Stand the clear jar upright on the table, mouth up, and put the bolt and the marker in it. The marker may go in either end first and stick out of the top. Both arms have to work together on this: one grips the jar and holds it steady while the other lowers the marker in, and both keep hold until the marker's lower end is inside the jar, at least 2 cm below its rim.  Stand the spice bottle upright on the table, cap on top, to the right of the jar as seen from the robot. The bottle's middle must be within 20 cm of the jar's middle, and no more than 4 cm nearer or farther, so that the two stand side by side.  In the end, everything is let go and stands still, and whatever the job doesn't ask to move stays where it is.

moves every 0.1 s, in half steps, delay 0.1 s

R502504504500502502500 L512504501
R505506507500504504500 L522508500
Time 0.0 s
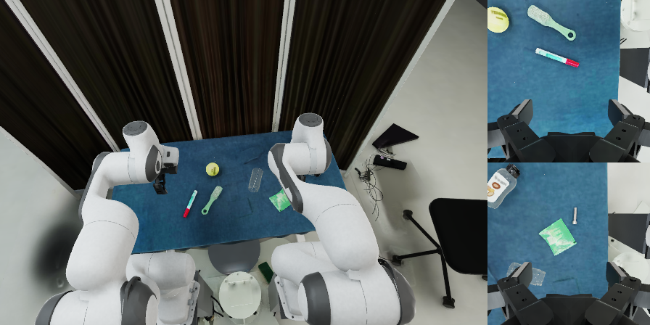C557 R544735384501600500507500400085e549651266 L417734379501600500505500400085e424650259

R509512513499506508500 L550518501500500498494
R512518517499508510500 L576528502502500498494
R510520519499508512500 L580532500502500496494
R510526523499508514500 L587540499502500496494
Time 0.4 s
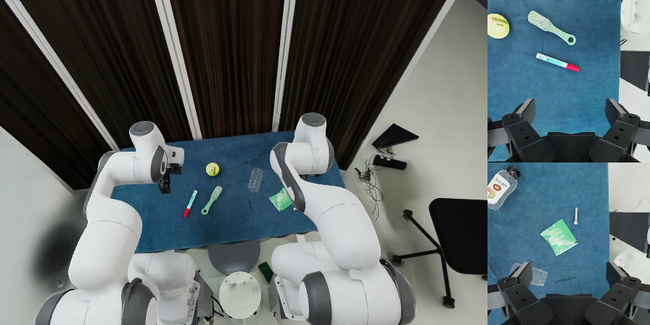C557 R546735385499600501505501400085e549650267 L423735379500600501504501400079e423650259

R510530525496508516500 L589542499501500494494
R513534527496510516500 L593544499501498494494
R512530523497506514500 L574538501
R515532528499508514500 L578540504499498494494
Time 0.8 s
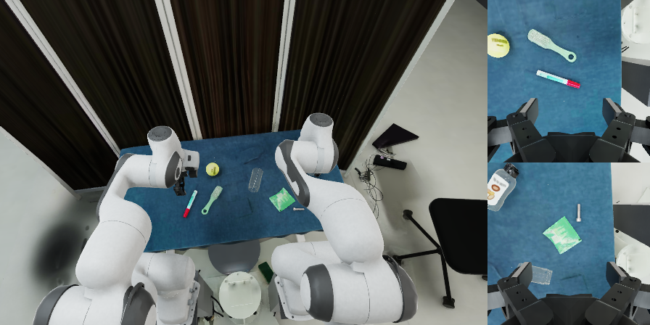C557 R547737387494600502500502400085e550649269 L436739379501600503503503400073e423650260

R517534532498508516500 L582542504499498494494
R521536536498510518500 L592546505499498494495
R519532532498508516500 L576542504
R521534534498510516500 L580542502498500496494
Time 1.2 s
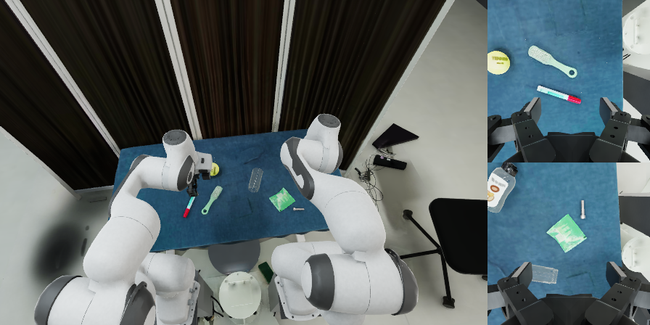C557 R549741390487599503495502400085e551648273 L447743379502600504502504400067e423649262

R521534536498510518500 L582542502499498494494
R522536540500512518500 L592544503499498494494
R521530534498508516500 L576540502497498494500
R523532536499510514500 L580540502497498494494
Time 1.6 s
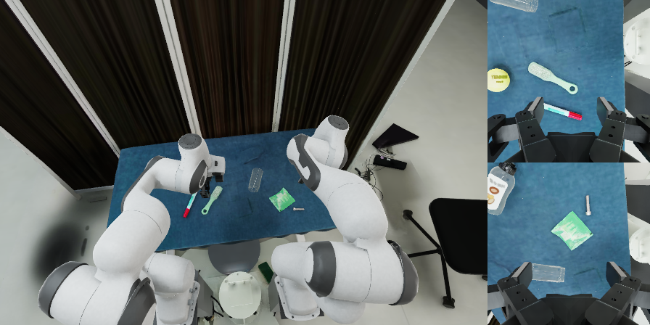C557 R552744394480598504488502401085e552646279 L458747379503600505501505400061e423647267

R522534538500510516500 L584540504497498494494
R524538543500512516500 L596540506497498494495
R521534534501508514500 L582534506497498494500
R523536536501510514500 L588536507497498494494
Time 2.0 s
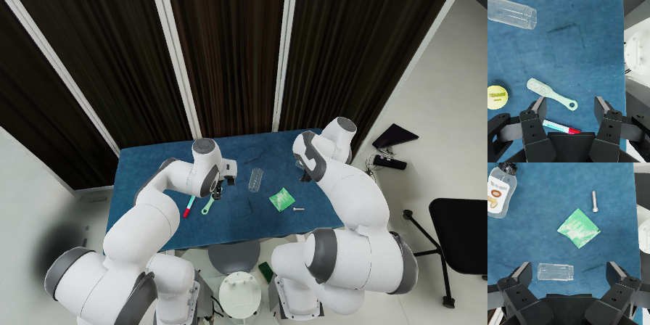C557 R555748398473596507482502402085e553645284 L469752379504600505501505400055e425646272

R522538540501510514500 L590538507495498493494
R526540545503512514500 L598540508495498493494
R522536538501510512500 L584536506495498493500
R522538540501510512500 L588538507495498493494
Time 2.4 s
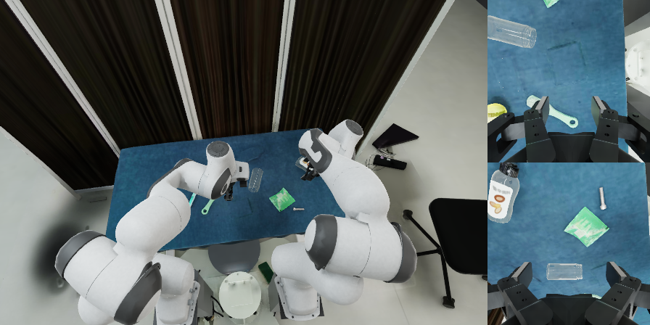C557 R558751402467594510476502403085e554644290 L480756379505600506500506400049e427644279

R522540542501510512500 L592538507495498491494
R524542547503512514500 L600540506495498491495
R520538540503510510500 L586536505495498493500
R524542543503510510500 L588538503495498493500
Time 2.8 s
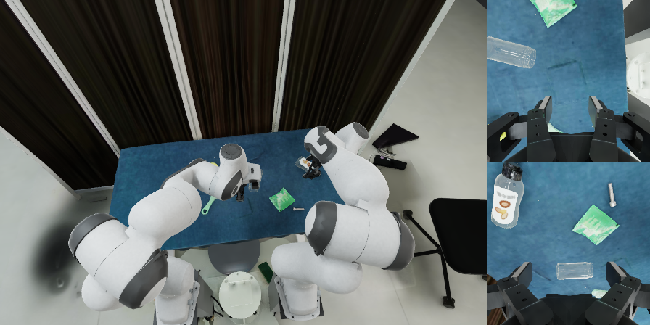C557 R561755406462592513469501405085e555643297 L492760379507600506500506400043e430643287

R524542545503512510500 L590540505494498495500
R525544547503512512500 L596542508496498496500
R524540541503510508500 L580538508
R526544543503510508500 L584540508496500498495
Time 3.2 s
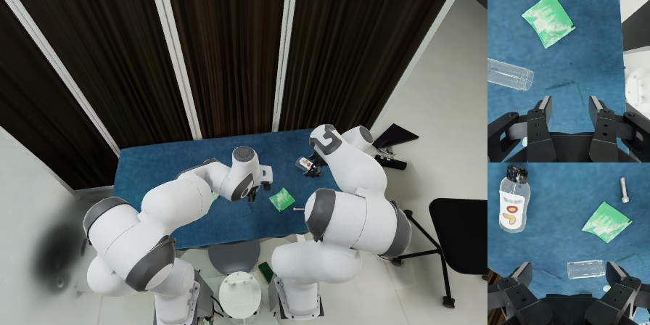C557 R564759410458589518463501407085e555643304 L504764379510599505501505400043e433643296

R528546545503512508500 L585542511496500498495
R529550549503514508500 L595544512496500496495
R526546543503512506500 L581538510
R528548543504512504500 L586542509494500495500
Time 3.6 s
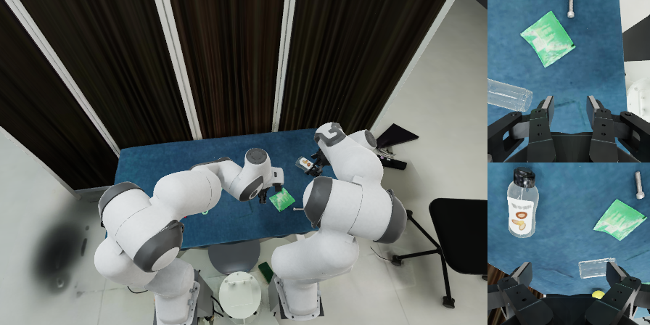C557 R567763415454586523456501410085e555643312 L515768379511599505500505400038e437644305

R528550545504512504500 L588542509
R531552547503514506500 L598544508
R528546541502512504500 L584538506
R530550541502512504500 L588542507496500496500
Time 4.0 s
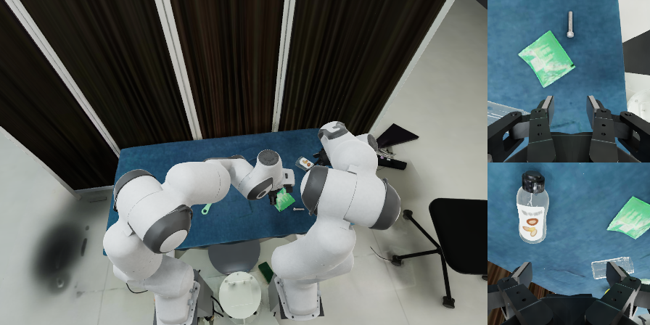C557 R570768420453584528449501414085e555645320 L527772379512599504500504400038e440647315

R530552543504514504500 L590544509496500496500
R531554547506516505500 L593548511
R530548539504512502500 L579542512
R529550535502510502500 L583546512496500496500
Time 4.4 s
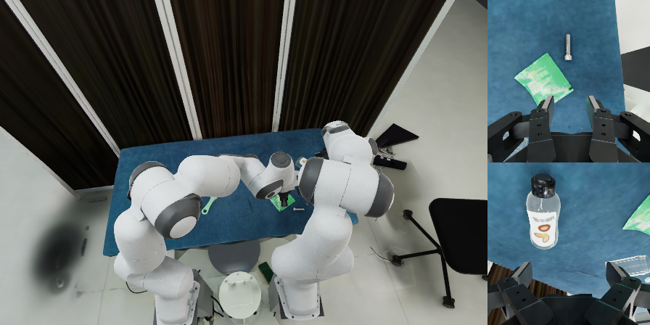C557 R573773425452581533443500418085e555647328 L538776379514599503500503400038e445651324

R527548533502510502500 L585550513
R523548532504512502500 L587552515
R519542528504508500500 L575548514
R516540524502508500500 L567550513498498498500
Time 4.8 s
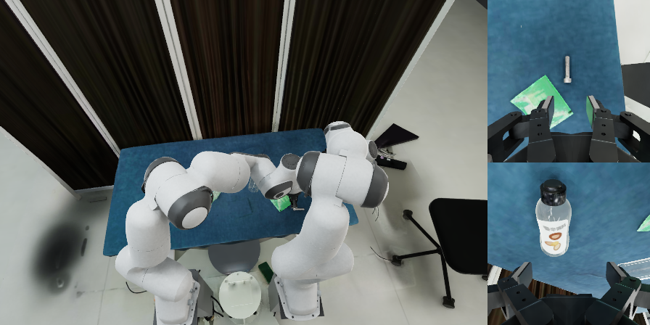C557 R575778429453580537438500422085e555649334 L549780379515599501499502400038e451657331

R514536523502506500500 L557548512
R512534521502506500500 L547544513
R512532519 L541540514
R512530517 L535534512
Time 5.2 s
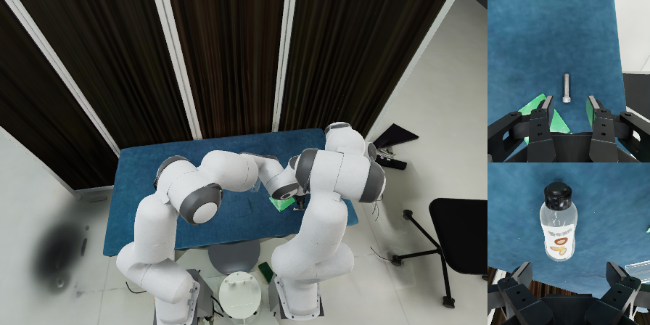C557 R576781431453579539435500424085e555651338 L557785379516599500500500400038e457662336

R511528515502504498500 L529530511
R511524515 L521524510500500498500
R509524513 L519524510
R509524513 L517526512
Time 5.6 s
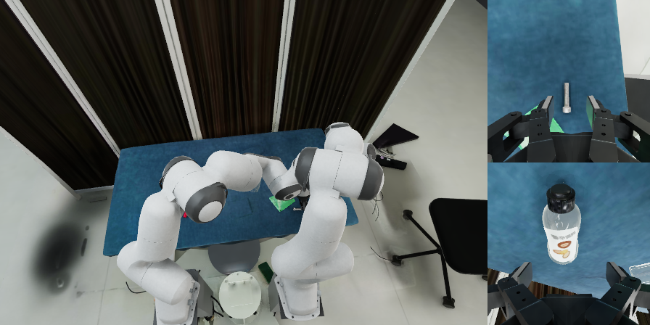C557 R577782432454579540434500425085e555652340 L560788379516599500500500400038e459665338

R509526513502502498500 L517528510
R509528513502504498500 L517530510
R509526513 L513526507
R507524511 L511522507
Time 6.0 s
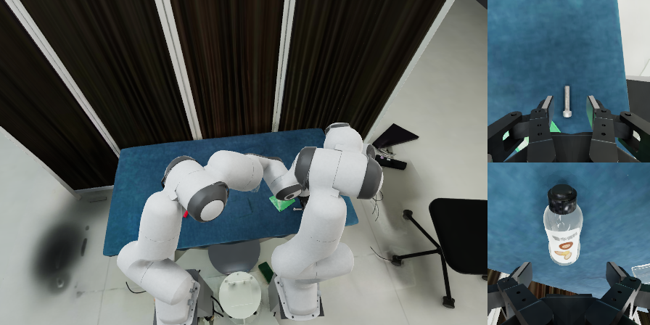C557 R577783433454579541433500426085e554652341 L561790380517599499500499400038e460666339

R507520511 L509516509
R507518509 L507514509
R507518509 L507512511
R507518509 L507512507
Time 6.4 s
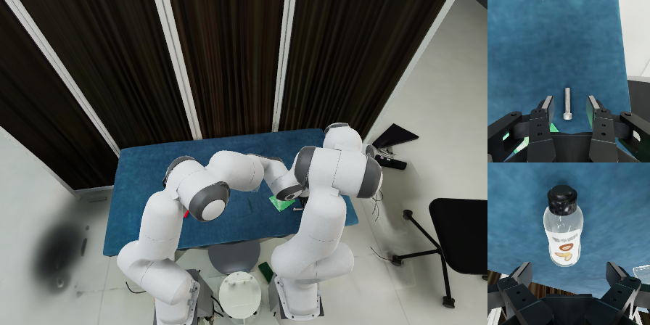C557 R577784433455579541433500426085e554653341 L562791380517599499499499400038e461667339

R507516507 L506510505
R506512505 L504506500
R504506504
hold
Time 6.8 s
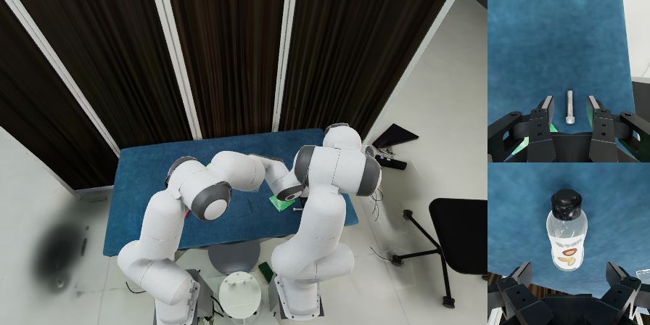C557 R578786434455579541433501426085e555654343 L563792381517599500500500400038e462669340

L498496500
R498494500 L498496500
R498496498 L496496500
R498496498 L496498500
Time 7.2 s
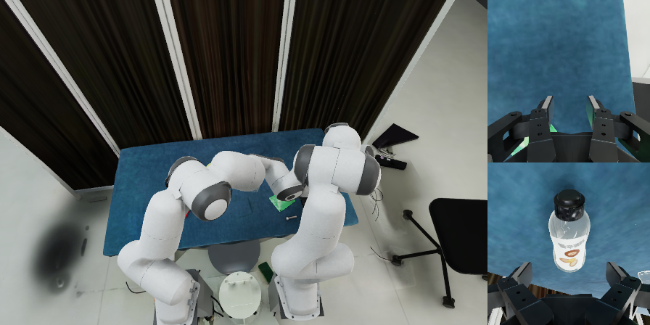C557 R578786434455579541433501426085e555654344 L563792381517599500500500400038e462669340

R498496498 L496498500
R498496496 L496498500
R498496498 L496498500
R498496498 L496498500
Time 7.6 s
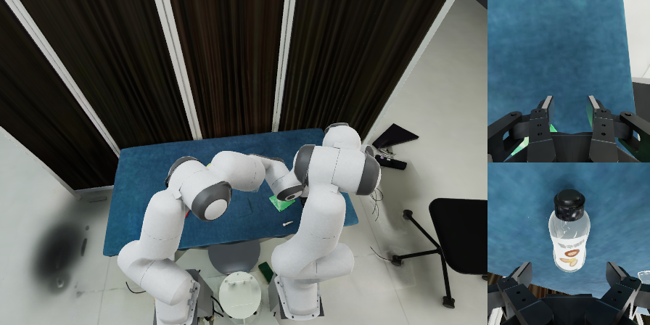C557 R578786434455579541433501426085e555654344 L563792381517599500500500400038e462669340

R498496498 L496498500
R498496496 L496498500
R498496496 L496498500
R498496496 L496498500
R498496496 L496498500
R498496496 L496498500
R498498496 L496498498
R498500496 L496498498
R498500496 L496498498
